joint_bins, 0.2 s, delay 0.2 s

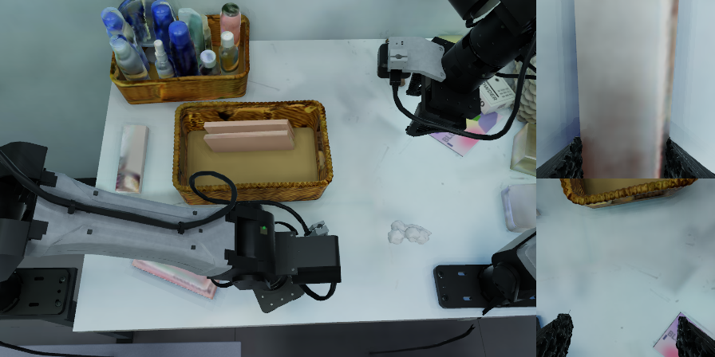R joints 31 83 84 -81 -11 -49, 215 -230 207, 3 25 -97, 99 -17 -1, 68. L joints -90 121 87 -46 -5 -23, 16 -35 21, 8 -17 -98, -92 -40 -1, 49. Camera -120 5 716, 41 -4 -91, -2 -100 3

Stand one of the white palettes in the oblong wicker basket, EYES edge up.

181 113 114 146 163 155 168 154 102 122 113 176 149 116
